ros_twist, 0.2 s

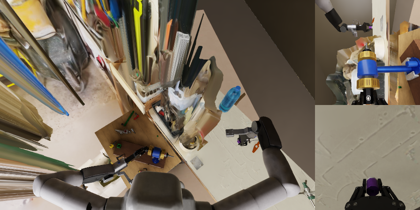R 418 -516 41, -1 1 -100, 100 -4 -1, 27. L 318 87 99, 58 -81 -1, -1 1 -100, 24. Camera 37 12 1202, 47 2 -88, 5 -100 1

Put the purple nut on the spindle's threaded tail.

right_twist: {linear: {x: -0.022, y: 0.044, z: 0.024}, angular: {x: 0.11, y: -0.18, z: 0.13}}
right_gripper: {position: 0.000}
left_twist: {linear: {x: 0.000, y: 0.000, z: 0.000}, angular: {x: 0.00, y: 0.00, z: 0.00}}
left_gripper: {position: 0.000}
